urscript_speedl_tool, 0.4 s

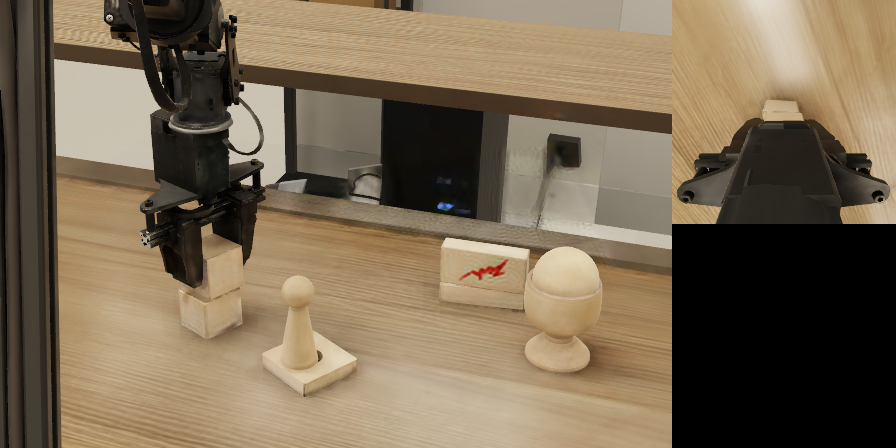R -85 330 614, 0 100 -1, 68 1 74, 30. Camera 382, 0 45 90, 100 0 0

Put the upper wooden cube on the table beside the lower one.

speedl(in_tool([0.082, -0.040, -0.019, -0.01, 0.01, 0.00]), a=5)
rq_move(255)
